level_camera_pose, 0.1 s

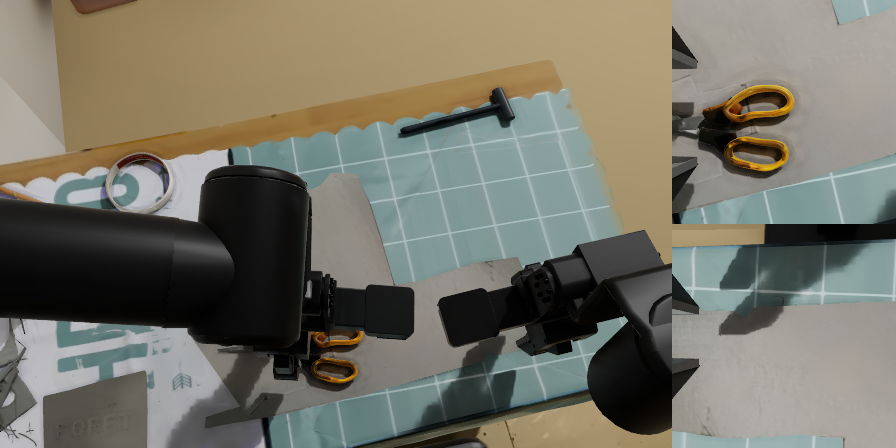R 221 706 138, 0 100 0, -23 0 97, 33. L -52 715 127, 1 100 0, -5 0 -100, 66. Camera 756, 0 94 35, 100 0 0
R555677285500600500477500597033 L487679282501600500495500400066

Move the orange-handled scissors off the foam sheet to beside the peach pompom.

R555677283500600500477500597034 L488679281501600500493500400066
